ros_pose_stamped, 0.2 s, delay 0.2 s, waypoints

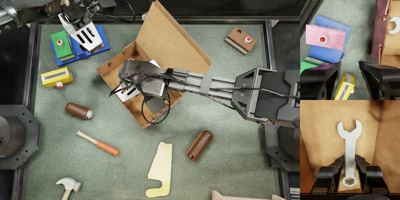R 176 33 17, 9 -11 -99, 63 -77 14, 22. L 277 200 118, 0 1 -100, -77 -64 0, 30. Camera -1 2 712, 18 1 -98, 1 -100 0
right_pose: {position: {x: 0.1761, y: 0.0333, z: 0.0171}, orientation: {x: 0.940, y: 0.334, z: 0.024, w: 0.066}}
right_gripper: {position: 0.0217}
left_pose: {position: {x: 0.2766, y: 0.2004, z: 0.1178}, orientation: {x: -0.906, y: 0.422, z: 0.002, w: 0.002}}
left_gripper: {position: 0.0296}

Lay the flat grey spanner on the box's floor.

right_pose: {position: {x: 0.1740, y: 0.0346, z: 0.0188}, orientation: {x: 0.939, y: 0.336, z: 0.025, w: 0.063}}
right_gripper: {position: 0.0556}
left_pose: {position: {x: 0.2498, y: 0.2004, z: 0.1218}, orientation: {x: -0.883, y: 0.469, z: -0.012, w: -0.018}}
left_gripper: {position: 0.0300}
